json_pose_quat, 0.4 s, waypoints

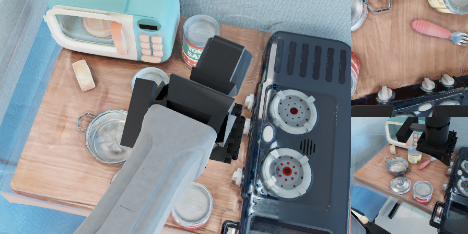R 324 -122 117, 27 -8 -96, 96 -2 28, 9. Camera 88 -78 747, 37 8 -92, 21 -98 0
{"arm": {"position": [0.324, -0.122, 0.117], "rotation": [0.127, 0.709, 0.690, 0.070], "gripper": 0.009}}

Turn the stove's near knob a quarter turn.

{"arm": {"position": [0.315, -0.122, 0.103], "rotation": [0.109, 0.704, 0.700, 0.050]}}
